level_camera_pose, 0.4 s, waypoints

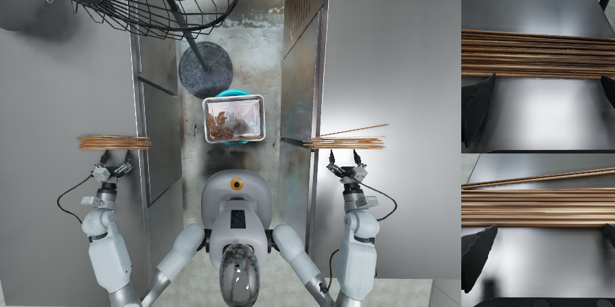R 458 795 -99, 0 52 86, 100 0 0, 92. L -503 796 -102, 1 50 87, 100 -2 0, 92. Camera 1600, -2 99 -14, 100 2 0
R614699225500552586600500500092 L374699224501550587600498500092

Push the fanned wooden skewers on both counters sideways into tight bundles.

R615699235500551586600501500092 L374700234501552586600497501092
